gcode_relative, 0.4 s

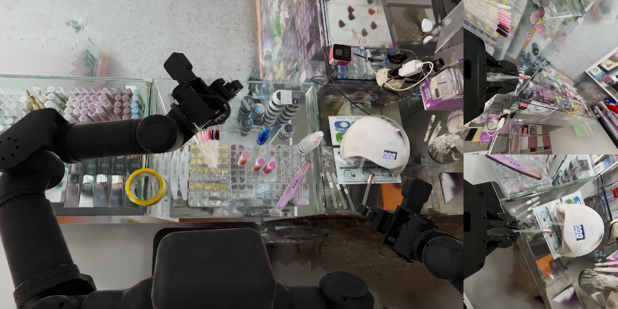R 198 -472 37, 31 -14 -94, -39 -92 0, 7. L 527 -73 139, 55 -41 -73, 39 -64 66, 7. Camera 146 3 860, 25 -9 -96, -1 -100 9

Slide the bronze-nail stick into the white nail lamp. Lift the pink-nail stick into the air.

T1 G91 G1 X0.3 Y-0.5 Z0.3 A0.0 B0.0 C0.0 S0.0
T2 G91 G1 X3.1 Y-3.1 Z1.6 A-0.7 B0.3 C1.8 S0.0
